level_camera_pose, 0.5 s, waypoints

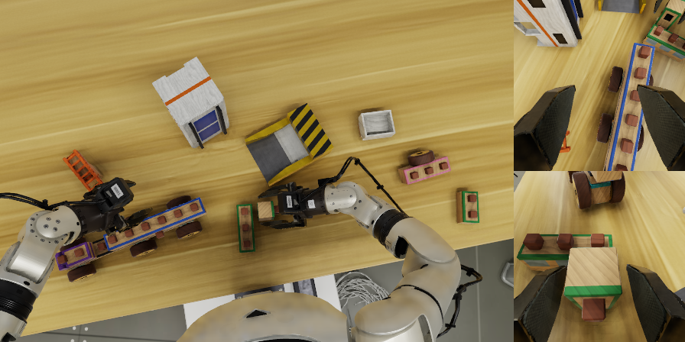R 16 848 92, -87 49 -8, -9 -1 100, 49. L -203 733 99, 51 77 38, 58 1 -81, 51. Camera 894, 0 98 20, 100 0 0
R504712273413549492491499600049 L449683275551577538558501419051

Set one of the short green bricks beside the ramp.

R504716272414550490489500599049 L449683275552577537558500419051
